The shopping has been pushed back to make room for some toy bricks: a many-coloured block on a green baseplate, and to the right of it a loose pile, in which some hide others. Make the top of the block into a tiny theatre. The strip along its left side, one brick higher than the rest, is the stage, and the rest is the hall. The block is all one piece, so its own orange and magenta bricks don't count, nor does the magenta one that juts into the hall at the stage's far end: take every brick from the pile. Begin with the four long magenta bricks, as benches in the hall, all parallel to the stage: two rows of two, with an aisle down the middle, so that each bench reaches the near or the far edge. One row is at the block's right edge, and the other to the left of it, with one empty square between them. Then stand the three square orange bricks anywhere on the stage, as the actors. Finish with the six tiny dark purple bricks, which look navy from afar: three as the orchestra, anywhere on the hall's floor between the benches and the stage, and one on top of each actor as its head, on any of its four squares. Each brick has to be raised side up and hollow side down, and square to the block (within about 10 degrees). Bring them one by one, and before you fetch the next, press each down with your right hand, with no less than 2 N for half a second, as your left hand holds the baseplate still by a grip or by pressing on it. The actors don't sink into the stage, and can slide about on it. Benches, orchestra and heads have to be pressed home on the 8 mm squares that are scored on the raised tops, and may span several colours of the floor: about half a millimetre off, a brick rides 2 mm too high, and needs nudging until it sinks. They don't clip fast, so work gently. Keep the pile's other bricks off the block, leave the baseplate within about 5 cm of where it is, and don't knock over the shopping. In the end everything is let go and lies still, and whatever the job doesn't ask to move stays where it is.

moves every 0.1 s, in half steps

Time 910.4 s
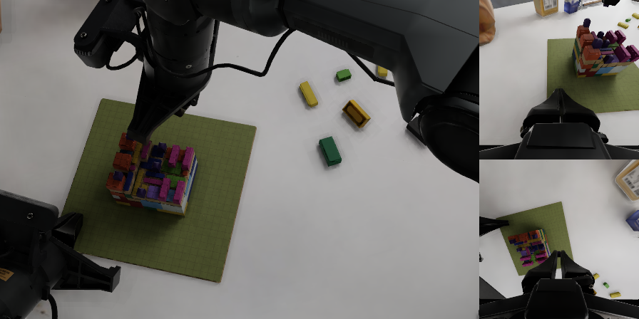C566 R479652334489599502544503590006 L451670310523568570595499470000

R445472450496474507494 L498512491
R454486454495476505494 L498512491
R459494460495476505494 L498512491
R466494464495480503494 L499512489
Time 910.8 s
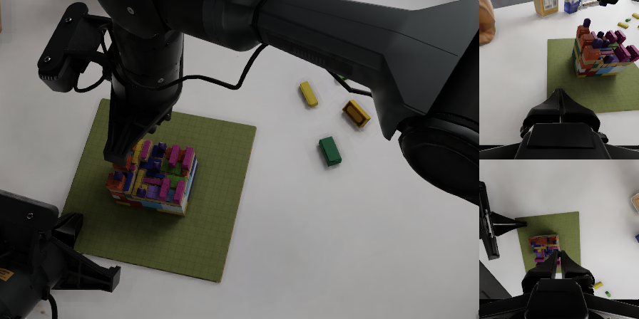C566 R471650327487599499530505595006 L451670310523568570595499470000

R474500472497484503494 L499512489
R481504478497490503494 L498512491
R484508483497492503494 L498512491
R483510485497492503494 L498512491
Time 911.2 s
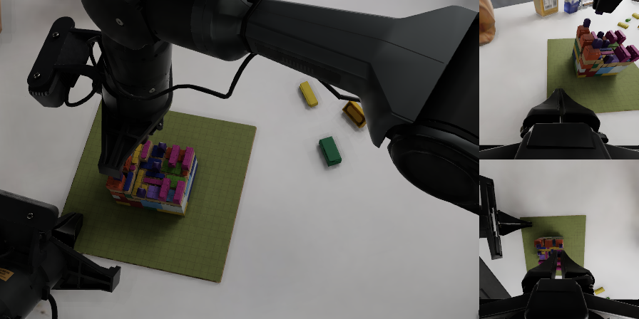C566 R469651325486599498525506597006 L451670310523568570595499470000

R485508488497494503494 L498512491
R487506486 L500512492
R488502484 L500512492
R488502484 L498512491
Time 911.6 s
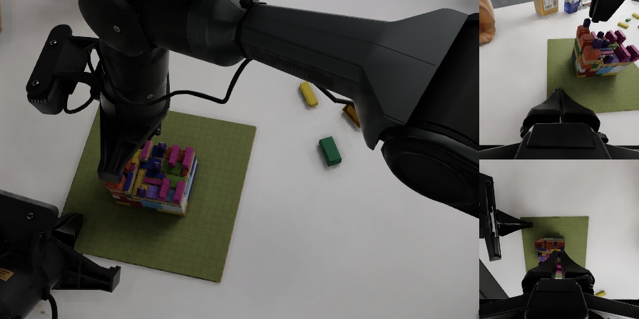C566 R469653324486599497523506597006 L451670310523568570595499470000

R488502484 L498512493
R489500487 L498512493
R492500490 L498512491
R492498490 L498512491
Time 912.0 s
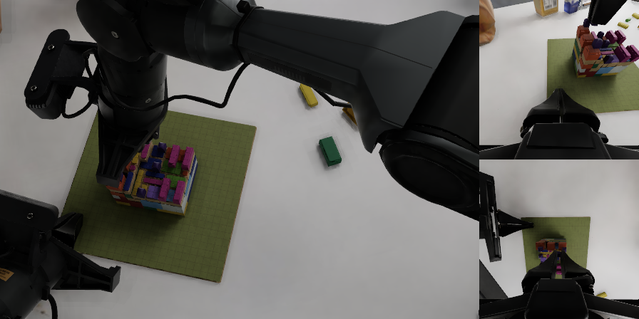C566 R468653324486599497523506597006 L451670310523568570595499470000

R492498490 L498512491
R494498492 L498512491
R495498495 L498512491
R499498498 L498512491
